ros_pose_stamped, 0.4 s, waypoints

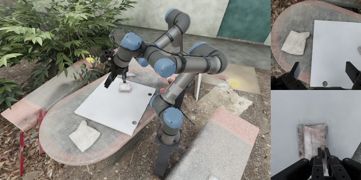R 474 -16 102, 1 0 -100, 36 -93 0, 8. L 377 365 415, 47 -2 -88, 1 -100 3, 88. Camera -5 951 982, 27 -69 -67, -93 -36 0
right_pose: {position: {x: 0.4744, y: -0.0161, z: 0.1016}, orientation: {x: -0.983, y: -0.184, z: -0.003, w: 0.002}}
right_gripper: {position: 0.0082}
left_pose: {position: {x: 0.3770, y: 0.3649, z: 0.4149}, orientation: {x: 0.971, y: 0.010, z: 0.240, w: 0.011}}
left_gripper: {position: 0.0876}

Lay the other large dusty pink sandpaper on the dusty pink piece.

right_pose: {position: {x: 0.4786, y: -0.0268, z: 0.0865}, orientation: {x: -0.983, y: -0.184, z: -0.002, w: 0.001}}
right_gripper: {position: 0.0000}
